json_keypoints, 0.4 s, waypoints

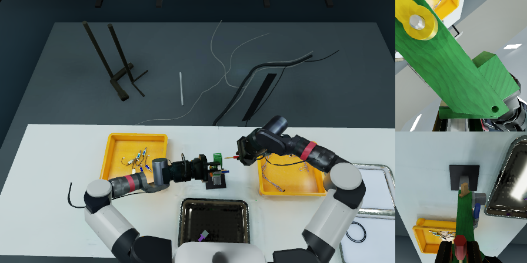R 415 -99 316, -2 34 -94, -99 -10 -1, 12. L 370 -7 307, 20 -97 -13, 78 8 62, 14. Camera 30 56 1309, 45 3 -89, 3 -100 -2
{"right": {"points": [417.2, -139.2, 428.6, 430.2, -97.2, 315.8, 398.8, -100.4, 315.4]}, "left": {"points": [345.7, 109.8, 322.2, 382.9, -5.4, 317.3, 356.7, -8.1, 296.2]}}

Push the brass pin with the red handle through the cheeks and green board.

{"right": {"points": [417.3, -139.2, 428.7, 424.5, -97.8, 315.8, 404.6, -99.8, 315.6]}, "left": {"points": [348.4, 110.7, 313.0, 380.8, -5.1, 306.1, 366.7, -6.5, 292.1]}}
